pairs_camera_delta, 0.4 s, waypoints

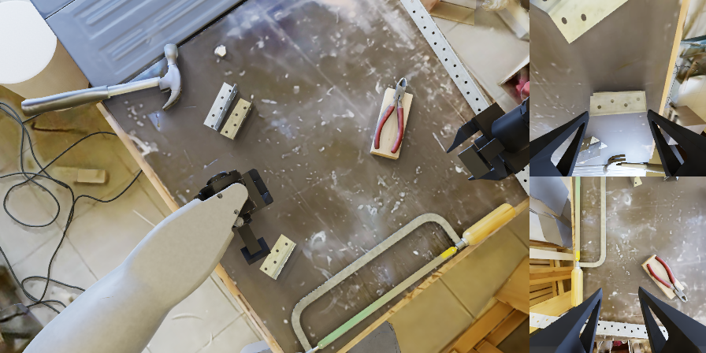R 331 -25 791, -35 40 84, -57 -81 15, 54. L -62 54 879, -6 10 99, -87 48 -10, 89. Camera 914, 0 -18 -98

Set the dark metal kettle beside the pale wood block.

R: position x=+1 y=+2 z=+2 rotation rx=-0.3 ry=+0.3 rz=+0.1 grip=+1 | L: position x=-7 y=-9 z=-17 rotation rx=+0.2 ry=+0.3 rz=-2.9 grip=-4
